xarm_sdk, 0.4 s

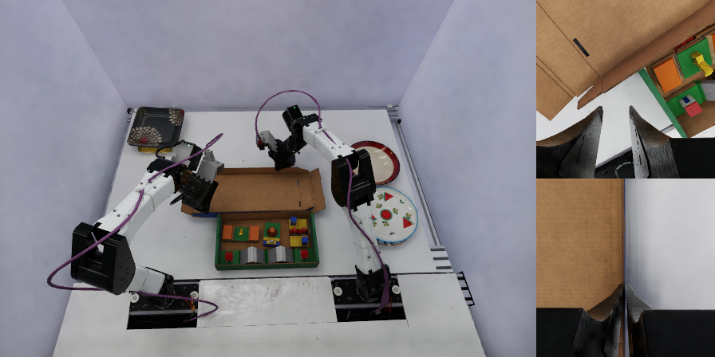R 429 -49 49, -7 63 -78, 100 1 -9, 2. L 244 190 108, 18 -27 -94, -53 -84 14, 26. Camera -158 4 953, 51 -2 -86, -3 -100 1
right.set_servo_cartesian([429.0, -49.0, 49.2, -173.5, -38.6, 86.3])
right.set_gripper_position(22)
left.set_servo_cartesian([244.4, 190.3, 108.2, 171.3, -17.1, -29.6])
left.set_gripper_position(239)

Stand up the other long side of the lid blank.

right.set_servo_cartesian([432.9, -55.8, 46.5, -175.4, -37.5, 88.0])
right.set_gripper_position(0)
left.set_servo_cartesian([220.1, 213.6, 114.5, 179.5, -13.9, 0.0])
left.set_gripper_position(238)
